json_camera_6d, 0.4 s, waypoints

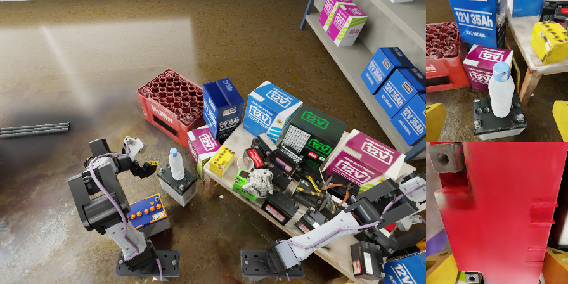R 631 264 933, -4 52 85, -77 53 -36, 67. L -253 53 944, 65 -23 73, 68 61 -41, 93. Camera 989, 2 -57 -82
{"right": {"position": [0.631, 0.264, 0.933], "rotation": [0.642, 0.668, -0.376, -0.766, 0.533, -0.360], "gripper": 0.067}, "left": {"position": [-0.253, 0.053, 0.944], "rotation": [0.345, -0.762, -0.548, 0.679, 0.606, -0.415], "gripper": 0.093}}

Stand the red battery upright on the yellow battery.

{"right": {"position": [0.634, 0.232, 0.882], "rotation": [0.642, 0.653, -0.401, -0.766, 0.553, -0.327], "gripper": 0.026}, "left": {"position": [-0.253, 0.053, 0.944], "rotation": [0.345, -0.762, -0.548, 0.679, 0.606, -0.415], "gripper": 0.094}}
